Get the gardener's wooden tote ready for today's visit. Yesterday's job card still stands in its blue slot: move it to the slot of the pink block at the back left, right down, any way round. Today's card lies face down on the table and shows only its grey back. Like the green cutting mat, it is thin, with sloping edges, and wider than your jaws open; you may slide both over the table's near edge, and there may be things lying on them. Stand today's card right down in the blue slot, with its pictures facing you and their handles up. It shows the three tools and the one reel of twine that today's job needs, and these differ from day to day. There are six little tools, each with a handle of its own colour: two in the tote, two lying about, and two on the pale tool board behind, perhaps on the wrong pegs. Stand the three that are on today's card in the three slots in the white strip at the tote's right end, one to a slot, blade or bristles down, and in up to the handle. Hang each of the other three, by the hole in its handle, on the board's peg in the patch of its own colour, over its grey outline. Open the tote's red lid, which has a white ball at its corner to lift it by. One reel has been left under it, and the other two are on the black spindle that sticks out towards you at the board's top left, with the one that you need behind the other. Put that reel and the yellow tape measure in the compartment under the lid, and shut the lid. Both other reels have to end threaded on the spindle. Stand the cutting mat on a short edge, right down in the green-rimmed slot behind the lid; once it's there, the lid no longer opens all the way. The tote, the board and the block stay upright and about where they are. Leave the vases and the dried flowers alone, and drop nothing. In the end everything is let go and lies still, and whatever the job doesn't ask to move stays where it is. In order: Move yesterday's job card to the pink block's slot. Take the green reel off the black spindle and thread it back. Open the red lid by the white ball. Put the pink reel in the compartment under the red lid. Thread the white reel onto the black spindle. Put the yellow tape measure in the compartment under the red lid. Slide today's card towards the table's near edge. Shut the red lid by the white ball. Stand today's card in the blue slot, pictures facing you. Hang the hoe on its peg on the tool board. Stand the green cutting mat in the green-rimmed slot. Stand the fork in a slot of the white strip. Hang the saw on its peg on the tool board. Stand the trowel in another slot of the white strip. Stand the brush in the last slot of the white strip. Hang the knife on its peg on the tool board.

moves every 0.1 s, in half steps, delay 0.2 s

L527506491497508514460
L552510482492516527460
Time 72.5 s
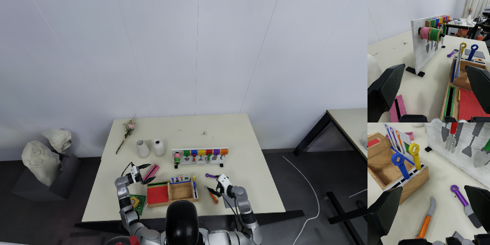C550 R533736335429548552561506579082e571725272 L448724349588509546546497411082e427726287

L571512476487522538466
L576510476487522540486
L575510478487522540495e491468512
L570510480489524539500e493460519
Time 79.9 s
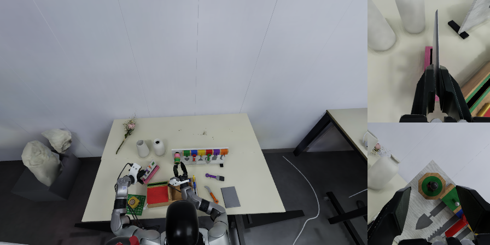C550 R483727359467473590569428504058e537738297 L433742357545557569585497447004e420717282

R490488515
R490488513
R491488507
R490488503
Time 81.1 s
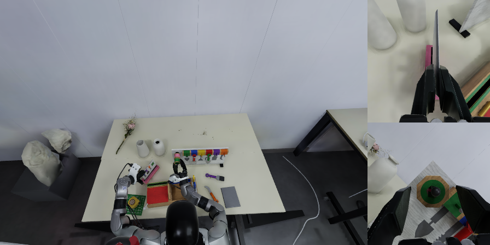C550 R482726363466472590570429504058e536736299 L432742357544557569585498448004e420717281

hold
hold
hold
R500500500500500500460 L500504500
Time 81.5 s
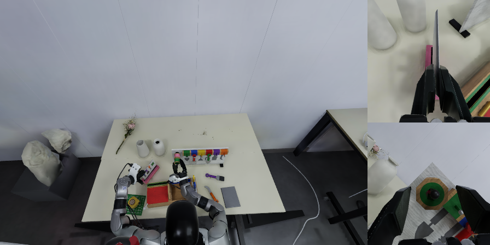C550 R482725363466471590570429504058e536736299 L432742357544557569585498448004e420717281

R500500500500500500460 L497508501
R500500500500500500460 L497514501
R500500500500500500464 L500518500
R500500500500500500464 L504518495
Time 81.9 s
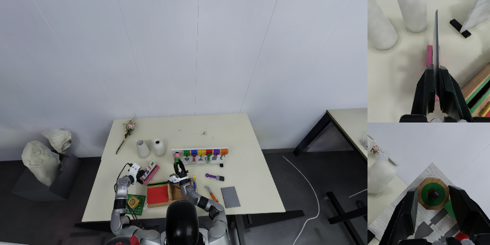C550 R482725363466471590570429504037e536736299 L431742357543557570586499448004e420717281

R500500500500500500464 L501520492
R500498496 L501520492496502500497
R499496491 L502512494496502500497
R498496493 L505518498492502503497
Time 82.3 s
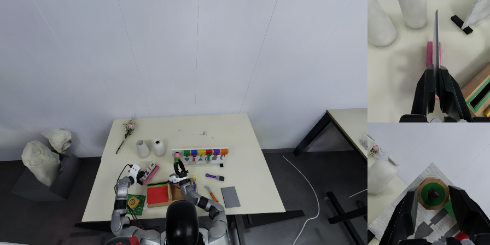C550 R482725363466471590570429504037e536736299 L431745357543558569585499448004e420718281

L508520501490502505497
R503506499 L506518502492500503497
R501506498 L504520501492500503497
R501506498 L506520502492500503497
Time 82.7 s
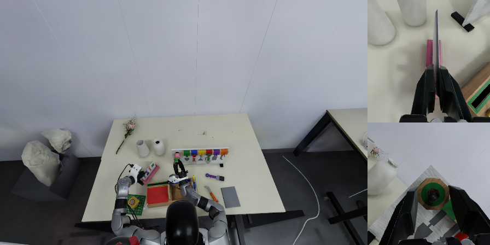C550 R482724362466471589570429504037e536736299 L431746357542560567585499447004e420718282

R502506501 L505518504493500502497
R502504501 L504514500
L503510499
L503506499
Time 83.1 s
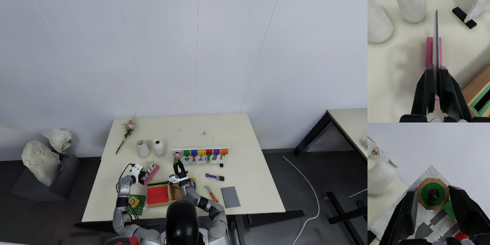C550 R482724362466471589570429504037e536736299 L432748358541563566585499447004e421718284

L503506499
L504506500
L504504500
L503502499
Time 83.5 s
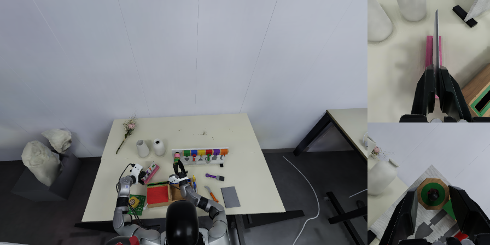C550 R482724362466471590570429504037e536736299 L432749357541564565585498447004e421718284

hold
hold
R501500498 L503500499500500500529
R501500496 L503500499500500500529
R500498494 L500500500500500500520
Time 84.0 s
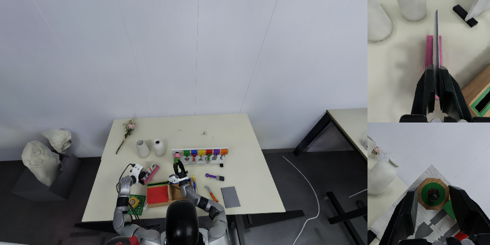C550 R482724362466472590570429504037e536736299 L432749358541564565585498448008e421718284

R499498491
R499498491 L492476488
R501498492 L487450478
R501496492 L495436457
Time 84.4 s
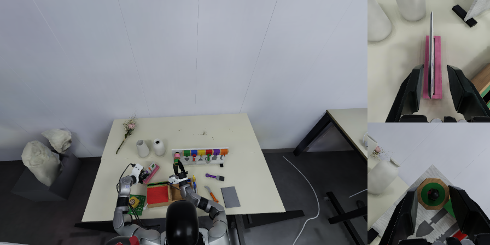C550 R481725361466472590570429505037e536736298 L432749357541564565585499447031e421717283

R501496492 L509442443498498495500
R501496492 L516452446498500493500
R502496494 L524458445500500494511
R501496496 L521466435502500494511
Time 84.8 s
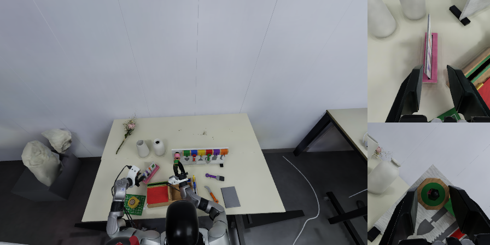C550 R481725360466473590571429505037e536737298 L430741349540566564586498449031e417713276

R501496498 L523464425503502497506
R500496500 L526462428506504496500
R500496500 L524460432510506497500
L518466432509504499500
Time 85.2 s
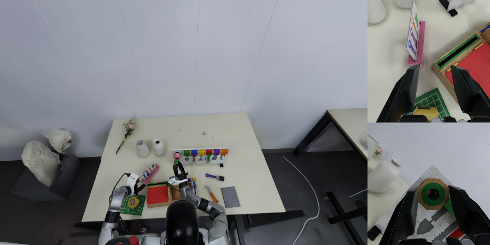C550 R482725360466473590571429506037e536737298 L432740336540568561586494449041e415710265

L511482427506502502500
L504492429506502507500
L499506425503502510500
L495516425501502509500
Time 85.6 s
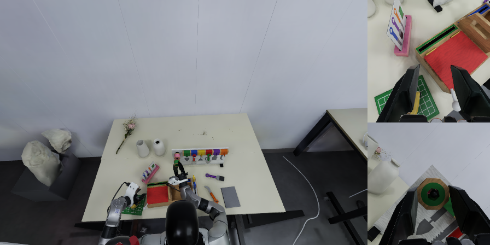C550 R482725359466472590570429505037e536737298 L436737322543566561585493447041e415713253

L491524428500500511500
L492526437500500511500
L494520455501500509500
L496526473502500507500
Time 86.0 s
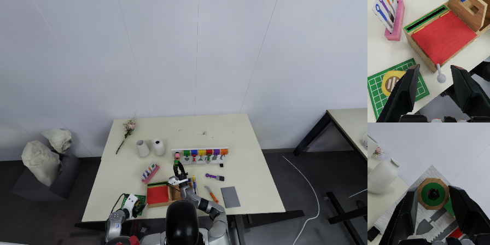C550 R482725360466472590570429505037e536737298 L436741309542568561585495447041e419717240

L498532482
L501538486496500505500
L505534493495500502500
L504528500
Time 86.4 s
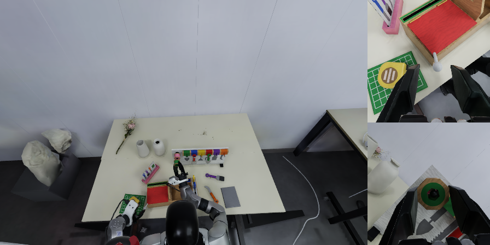C550 R482725360466472590570429505037e536737298 L436744305540567562585499447041e423720234

L506524502
L503522503
L503520503e495492502
L503522503e494490504
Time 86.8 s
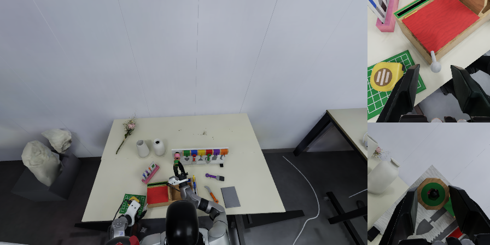C550 R482725360466472590570429505037e536737298 L438748305540568561584499446041e424721234

L504516501
L503514497
L502510494
L502508494
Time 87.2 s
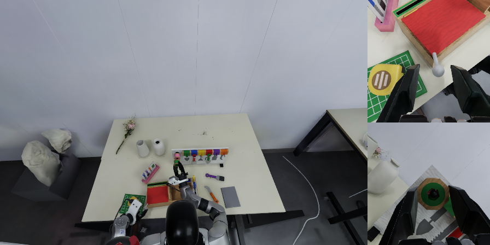C550 R482725360466472590570429505037e536737298 L438750307539569561584500446041e423720235

L500506494
L502506494
L501504496
L500504496
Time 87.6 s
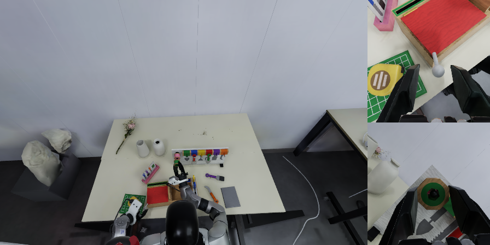C550 R482725360466472590570429505037e536737298 L438750307539569561585500447041e423720235

L500504496
L499502497
hold
hold
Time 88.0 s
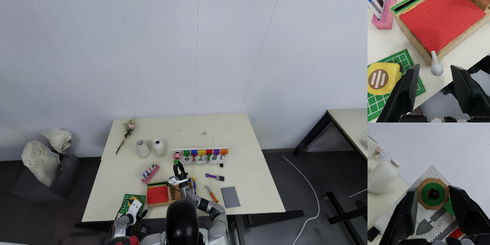C550 R482725360466472590570429505037e536737298 L438751306539569561585499447041e423720235

R501500492501500498490 L500500500500500500469
R499498485 L500500500500498500469
R499498474 L500500500500498500481
R502500467 L498500499499498502494
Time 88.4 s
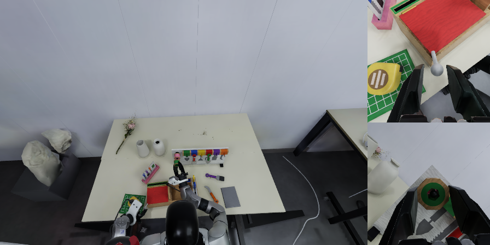C550 R482724359466472590570429504037e537737298 L438751306539569561585499447023e423720235

R501500458 L498500499499500502494
R504500452 L500500500500500500494
R528484461 L500476504503500497504
R553466473 L501454509508500495500
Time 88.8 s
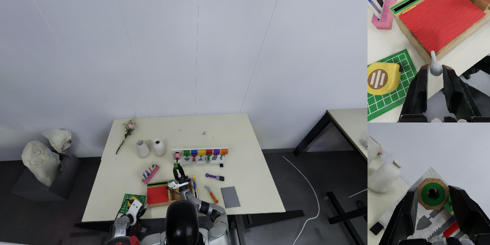C550 R482724354466472590570428504037e538738296 L438751306539569561585499447017e423720235

R573462488 L501442515511500494500
R575464495 L499442519511500494500e487484512
R563474499 L499452519508502495500e488484515
R563482497 L499454525511502494500
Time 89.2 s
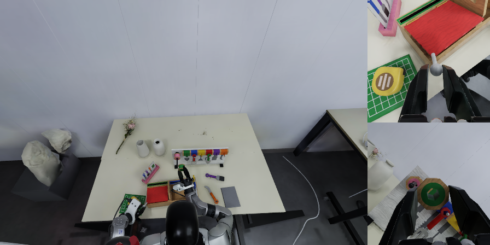C550 R491718350466471589569427503037e546737294 L438745307540566563585498447017e422719236

R570488497 L499454530514500492500
R569492499 L499456530514500492500
R565490497 L497456535514500492500
R567488498 L496454543512502492500
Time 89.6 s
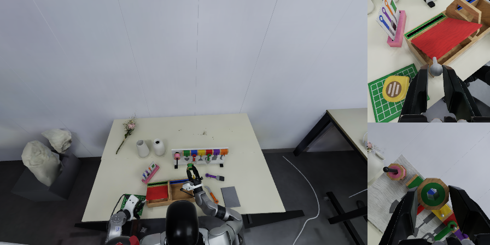C550 R503716350466472590569427503037e557734289 L438738311542562566585499447017e420717240

R560490500 L497454552511500487500
R545490500 L496462554508496484500
R525498501 L495470556504492478500
R514502501 L495478558503492475500
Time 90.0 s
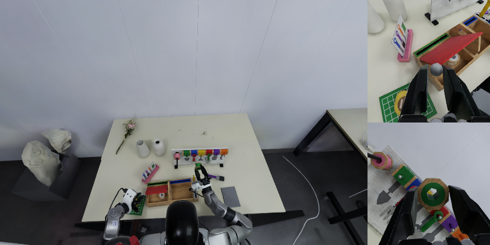C550 R514713349465471589569428503037e565730282 L437729319545554571585499447017e417716246

R506506502 L494486560500492472500
R506508502 L493494557499492474500
R506510502 L496500539497494480500
R506510502 L496504533498494484500
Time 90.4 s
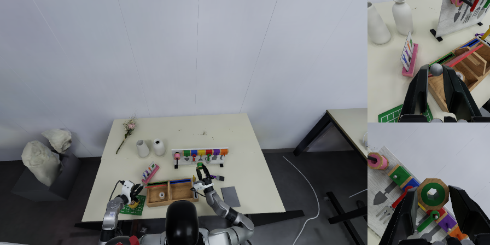C550 R516712349465470589570429503037e566729281 L435725330547545576587490452017e415715254

R506508502 L495506528497496486500
R504504501 L495508528496496488500
L497508520497496490500
L498510516497498492500
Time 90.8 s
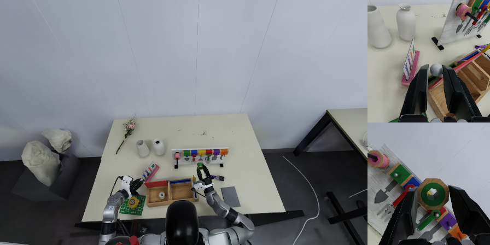C550 R516713349465471589570429504037e566729281 L435724337549540577587482454017e415714259

L499508514497498492500
L499510514497498492500
L499510514497498492500
L499510514497498492500
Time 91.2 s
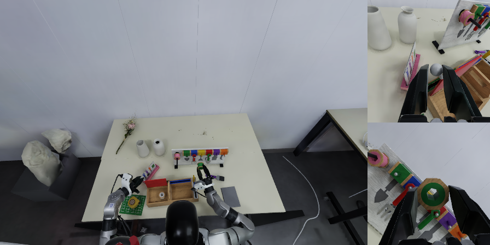C550 R516713349466472589570429504037e567729281 L434724340549538578587479456017e415715261

L498510510496498494500
L499508504
L500506500
L500506500
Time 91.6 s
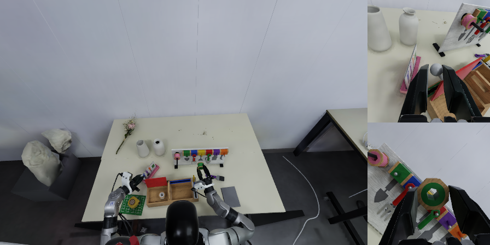C550 R516713349466472590570429504037e567729281 L434725342550536579587476457017e415715263

L500506500
L501506498
L501506498
hold
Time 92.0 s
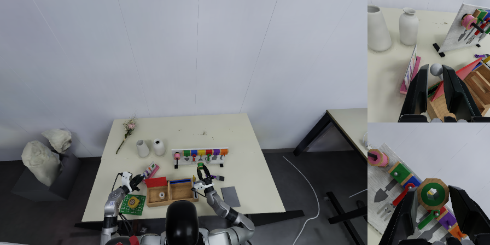C550 R516713349466472590570429504037e567729281 L434725343550536579587475457017e415715264

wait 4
L500502500500500500526
L501502498500500500526
L498486506508500501516
L499476508510500502500
